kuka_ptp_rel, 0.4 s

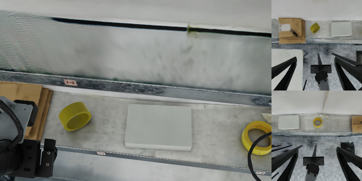R joints -21 63 91 -91 -11 -18, 193 -273 319, 49 1 -87, -1 -100 -2, 98. L joints 21 63 92 -93 9 20, 191 273 318, 46 0 -89, -2 -100 -1, 98. Camera -5 10 899, 52 9 -85, 10 -99 -5

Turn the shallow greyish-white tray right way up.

R: PTP_REL {A1 0.29, A2 -5.53, A3 -6.31, A4 -1.74, A5 -1.26, A6 4.09}
R: GRIP(35.2)
L: PTP_REL {A1 -3.95, A2 -2.64, A3 -9.05, A4 8.00, A5 -0.25, A6 -9.74}
L: GRIP(35.4)
